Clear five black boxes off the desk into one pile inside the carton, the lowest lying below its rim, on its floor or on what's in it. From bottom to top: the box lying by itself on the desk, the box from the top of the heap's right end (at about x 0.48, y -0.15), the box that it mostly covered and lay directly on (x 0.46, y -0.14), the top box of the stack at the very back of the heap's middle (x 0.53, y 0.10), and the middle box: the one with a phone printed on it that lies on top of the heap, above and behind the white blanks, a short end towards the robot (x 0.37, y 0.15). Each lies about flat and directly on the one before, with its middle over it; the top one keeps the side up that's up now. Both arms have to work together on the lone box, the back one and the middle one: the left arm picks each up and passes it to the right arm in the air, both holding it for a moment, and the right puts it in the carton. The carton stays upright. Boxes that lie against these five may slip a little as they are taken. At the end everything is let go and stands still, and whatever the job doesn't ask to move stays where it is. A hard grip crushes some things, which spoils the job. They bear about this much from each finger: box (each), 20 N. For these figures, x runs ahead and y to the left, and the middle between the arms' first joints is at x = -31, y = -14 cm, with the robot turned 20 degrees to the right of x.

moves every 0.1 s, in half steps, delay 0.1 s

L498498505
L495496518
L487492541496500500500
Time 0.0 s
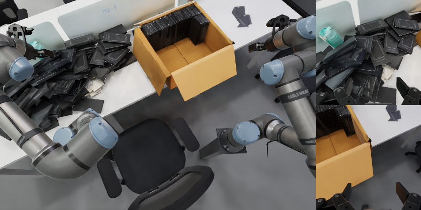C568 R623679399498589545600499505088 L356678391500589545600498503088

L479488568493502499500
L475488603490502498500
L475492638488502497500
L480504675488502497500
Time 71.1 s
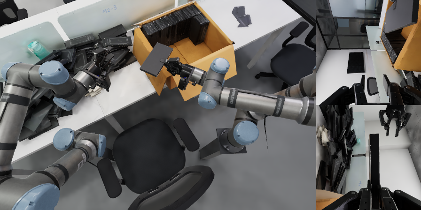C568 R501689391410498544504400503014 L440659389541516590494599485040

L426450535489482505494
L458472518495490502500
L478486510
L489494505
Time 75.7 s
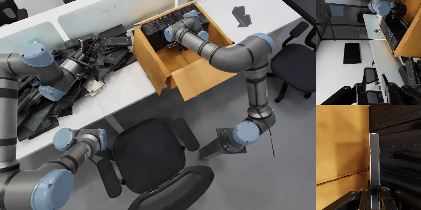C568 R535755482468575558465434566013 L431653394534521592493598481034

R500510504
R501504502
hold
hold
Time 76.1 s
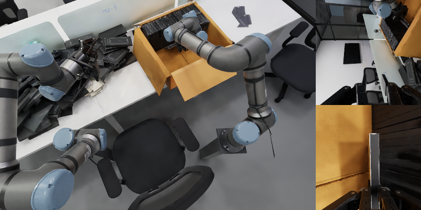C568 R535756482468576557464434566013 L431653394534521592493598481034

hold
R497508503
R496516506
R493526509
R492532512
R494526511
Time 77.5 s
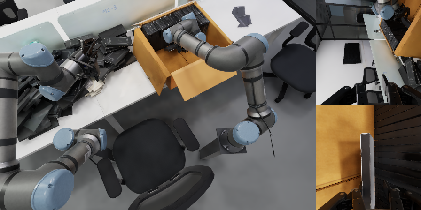C568 R535762484468575558464434566042 L431653394534521592493598481034

R510512478
R513514475
R514518472
R516520467
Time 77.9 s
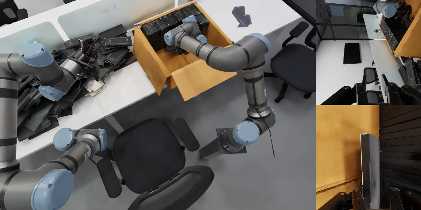C568 R536764481468575558464434566042 L431653394534521592493598481034

R518520466
R517522464
R516518467
R515516469
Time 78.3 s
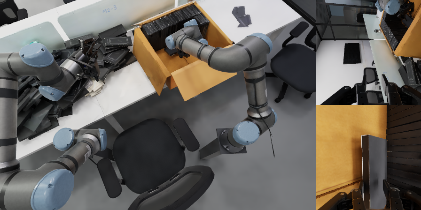C568 R538767477468575558464434566042 L431653394534521592493598481034

R514502472
R513490475
R511450469
R510412463
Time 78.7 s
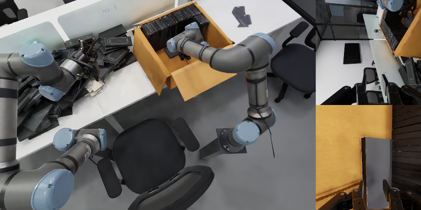C568 R540768473468575558464434566042 L431653394534521592493598481034

R502370455
R494340452
R489320450
R488356462
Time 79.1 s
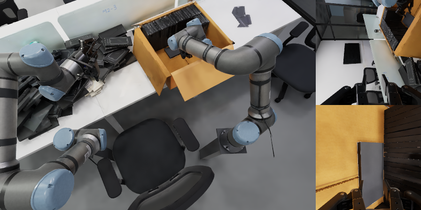C568 R540753468468575558464434566042 L431653394534521592493598481034

R486350463
R478346459
R470330456501502502500
R473362464
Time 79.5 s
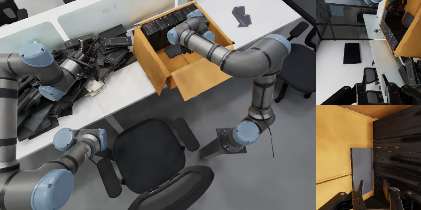C568 R538735464468575558464434566042 L431653394534521592493598481034

R455362461504504505500
R436362458508506508500
R408362453514508511500
R384360450515510515500
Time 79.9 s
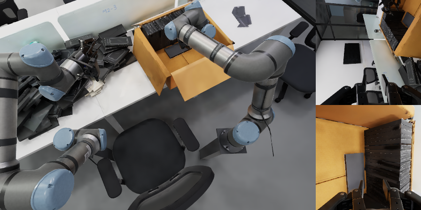C568 R532719459468574560467432566042 L431653394534521592493598481034

R406392460515508513500
R395394459515510513500
R388394457515510515500
R373386453518512516500
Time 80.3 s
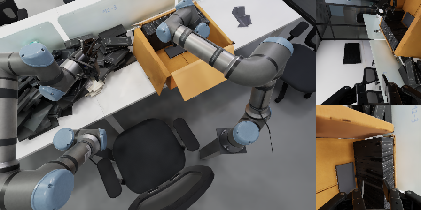C568 R519706454466568565473427563042 L431653394534521592493598481034

R398408462515510513500
R391402460515510515500
R386398458516510517492
R371390454519512518492
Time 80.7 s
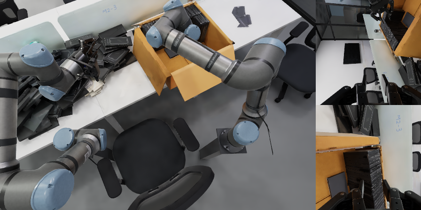C568 R505694449465561571481421559042 L431653394534521592493598481034

R360384450519512518492
R391408460515510513490
R388406457515510515500
R421432469511508510500
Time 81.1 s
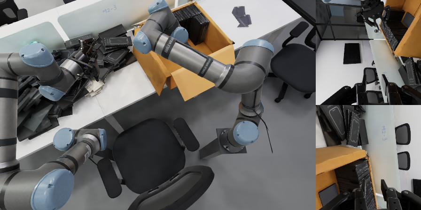C568 R490681444465554577489416553034 L431653394534521592493598481034

R445452478508506508500
R468470488504504505500
R486482493
R494490496
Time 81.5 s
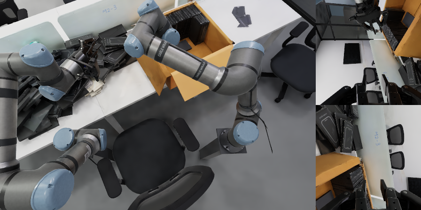C568 R483676442465550579492414551032 L431653394534521592493598481034

R498494496
R499496498
hold
hold
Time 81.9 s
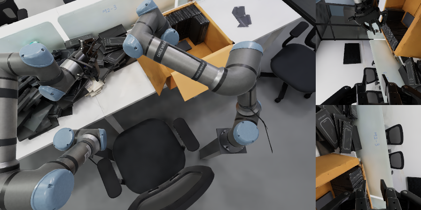C568 R483675441465550579493414551032 L431653394534521592493598481034

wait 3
R497506503
R482520510503498501500
R462542523506498504500
R439570535509498507500
R419600549512500508500
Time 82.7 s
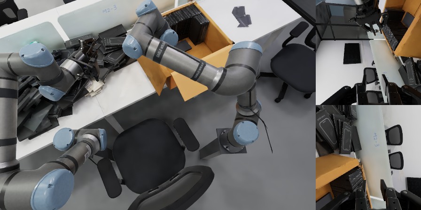C568 R480678443464548580494413550032 L431653394534521592493598481034

R402626560516500511500
R392650567518500512500
R385668572522500515500
R388684573524502516500
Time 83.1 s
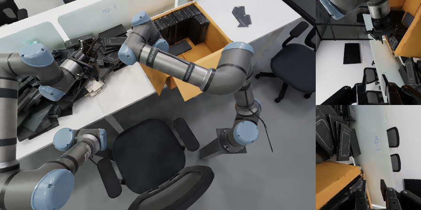C568 R468693450462541583498410544032 L431653394534521592493598481034

R394694572524502516500
R405700568525502517500
R420700561524504516500
R434692555524504516500
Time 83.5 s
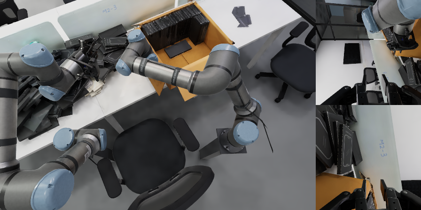C568 R455716458460530587505406534032 L431653394534521592493598481034

R448682547522504515500
R462664538521504513500
R474644531518504512500
R484616524515504509500
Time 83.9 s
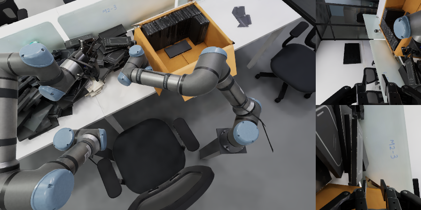C568 R448737464460519590511404525032 L431653394534521592493598481034

R492586517509502507500
R498556510506502504500
R501534506
R502520504
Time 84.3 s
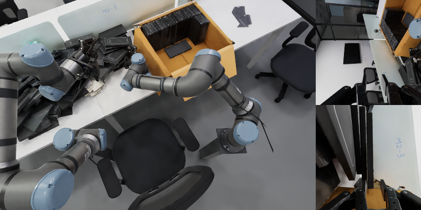C568 R447747466460514591514403521032 L431653394534521592493598481034

R503510501
R503506501
R503504501
hold
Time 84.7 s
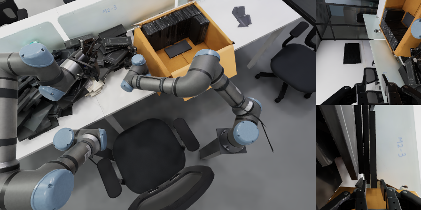C568 R447748466460514591514403521032 L431653394534521592493598481034

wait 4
R489502520
R472506556
R465508574
R470506566
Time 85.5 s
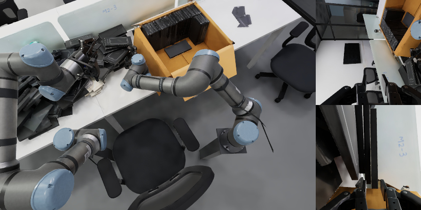C568 R446749470461514591514403521032 L431653394534521592493598481034

R479504546
R488502527
R493500514
R496500506
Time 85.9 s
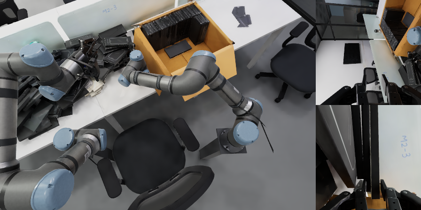C568 R443750476461514591514403521032 L431653394534521592493598481034

hold
R500498496
R501498493
R502498495
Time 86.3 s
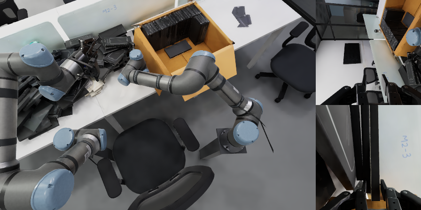C568 R443750476460514591514403521032 L431653394534521592493598481034

R502498495
R500496496
R501496497
hold
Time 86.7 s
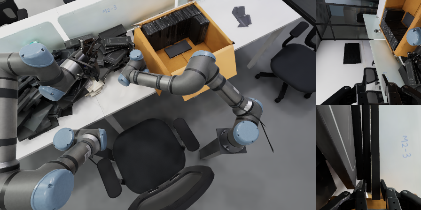C568 R443750475460514591514403521032 L431653394534521592493598481034

hold
hold
R499500503499500498486
R499500503499500498486
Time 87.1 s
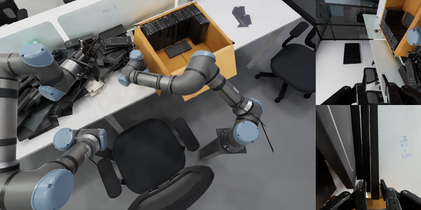C568 R443749475460514591514403521032 L431653394534521592493598481034

R499500503499500498486
hold
R500504500
R500506500
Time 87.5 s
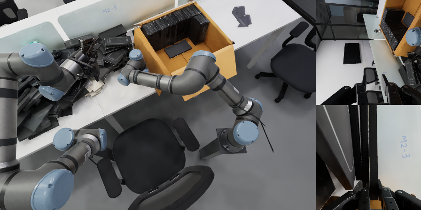C568 R443749475461514591513403521018 L431653394534521592493598481034

R500504500
hold
hold
hold
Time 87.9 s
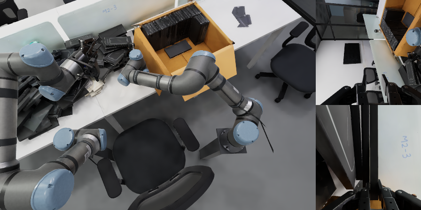C568 R443749476461515591513403521018 L431653394534521592493598481034

hold
R500500500501500502504
hold
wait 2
R502500499500500500495
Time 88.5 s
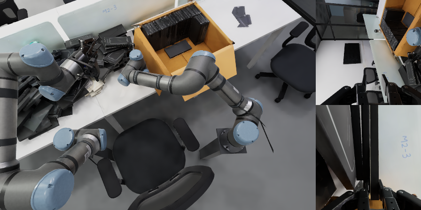C568 R443750476461514591514403521022 L431653394534521592493598481034

R502498499500500500495
R500498500500500500495
hold
hold
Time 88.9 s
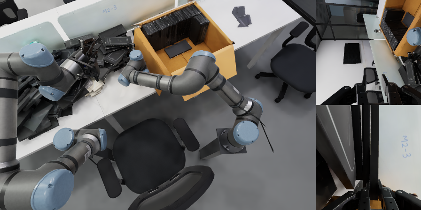C568 R443750476461514591514403521018 L431653394534521592493598481034

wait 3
R500474491
R500450485
R504420474
R510400467
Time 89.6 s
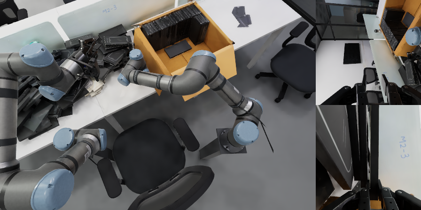C568 R443746475460514591514403521018 L431653394534521592493598481034

R520380461
R527366456
R538358453
R546354451
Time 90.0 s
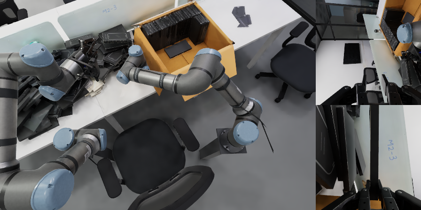C568 R445731470460514591514403521018 L431653394534521592493598481034

R562356451
R573360453
R583364455
R591368454
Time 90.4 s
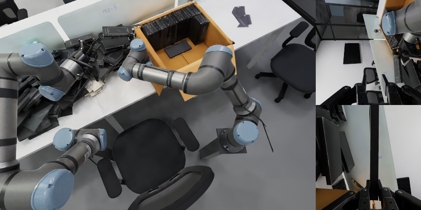C568 R453713464460514591514403521018 L431653394534521592493598481034

R573402466
R551436476
R529466487
R515486494
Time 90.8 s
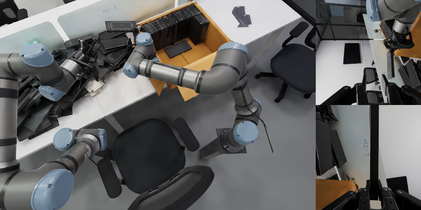C568 R461701460460514591514403521018 L431653394534521592493598481034

R507496497
hold
hold
R498504501
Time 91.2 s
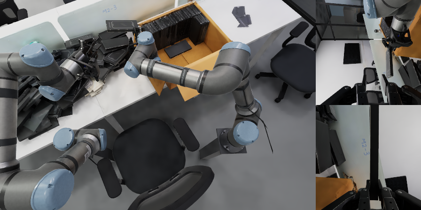C568 R462700460461514591514403521018 L431653394534521592493598481034

R498504501
R496502502
R496502502
R496502502
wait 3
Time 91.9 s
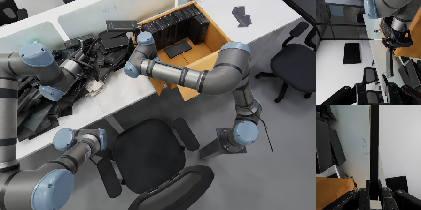C568 R461701460461514591514403521018 L431653394534521592493598481034

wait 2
R511500504499498498500
R535502524499496494500
R574504550496494486500
R626506578493490479500
R678510597491486474500
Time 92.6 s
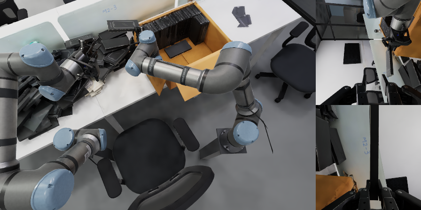C568 R466701464459516590510403522018 L431653394534521592493598481034

R727514604486482469500
R687512580489484474500
R716514570484482474500
R741516552483480475500
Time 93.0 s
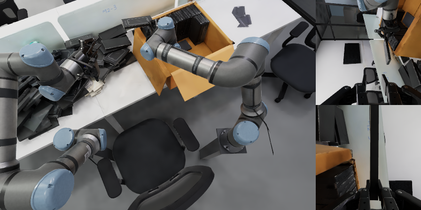C568 R490703476456525586497404527018 L431653394534521592493598481034

R697514536485484480500
R723514521483482481500
R737514499482480484500
R755512478479478487500
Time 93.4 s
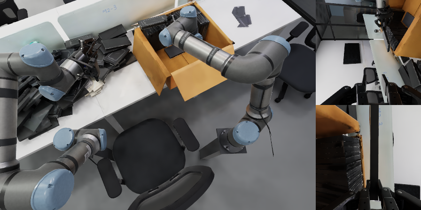C568 R516705480452535580486407533018 L431653394534521592493598481034

R703508475483482490500
R695506461484484494500
R673502451485484496500
R656500447488486497500
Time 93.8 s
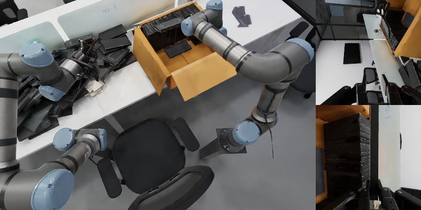C568 R542706477448543574480410538018 L431653394534521592493598481034

R623498453490488498500
R583498466493492499500
R549498478
R527498486
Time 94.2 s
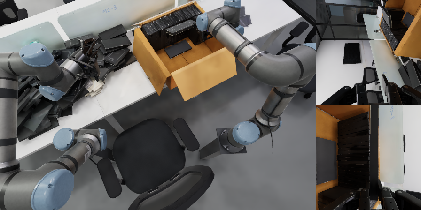C568 R555706473445546569477412541018 L431653394534521592493598481034

R514500492
R508500494
R505500496
hold
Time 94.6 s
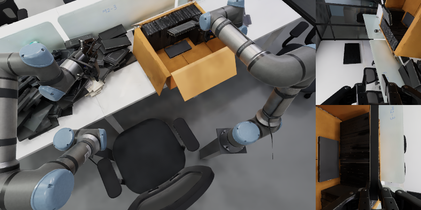C568 R557706472444547569477412541018 L431653394534521592493598481034

hold
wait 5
R495518513497500499500
R486564539486502493500
R477632571471502484500
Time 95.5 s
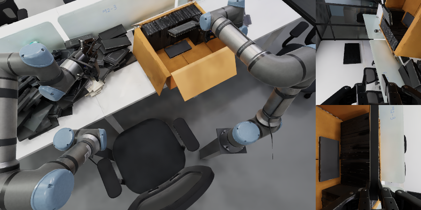C568 R557707472445547569477412542018 L431653394534521592493598481034

R470702596457502477500
R469752603449500472500
R476710580457500477500
R483708566459500476500
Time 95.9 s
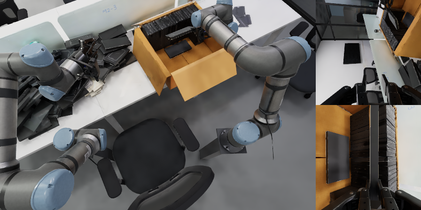C568 R553730483450563559469423557018 L431653394534521592493598481034

R491668545468500481500
R496620530477500486500
R499578518485500491500
R501544508492500497500
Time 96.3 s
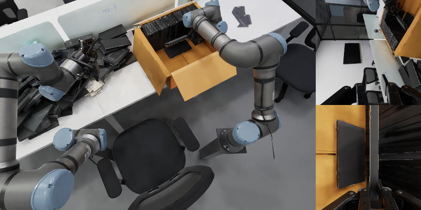C568 R552748489455574551464433565018 L431653394534521592493598481034

R502522504
R503512503
R503506501
hold
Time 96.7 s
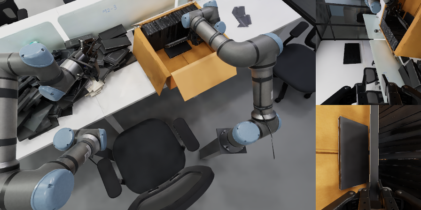C568 R552751489456575549464435566018 L431653394534521592493598481034

hold
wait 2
R497508503
R496516506
R494526511
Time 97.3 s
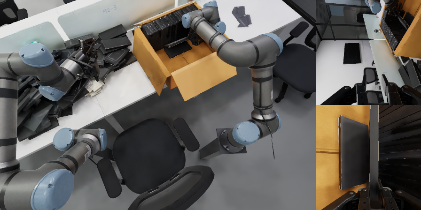C568 R552752489455575549464435567018 L431653394534521592493598481034

R492530512
R494526511
R494518507
R495510504500500500525
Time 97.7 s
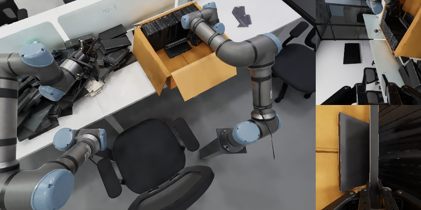C568 R551755491455575549464435567018 L431653394534521592493598481034

R496504502500500500525
R498502501500500500525
R498500501499500498524
R503506492499500498509
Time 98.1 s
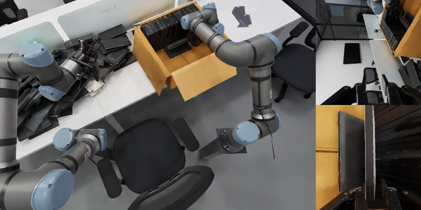C568 R551756491455575549464435567043 L431653394534521592493598481034

R508514483
R513520475
R517524469
R518522466
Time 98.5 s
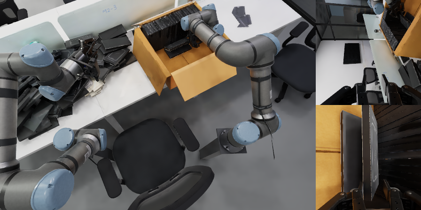C568 R552758489456575549464435567042 L431653394534521592493598481034

R520524465
R520524465
R520524465
R521524467
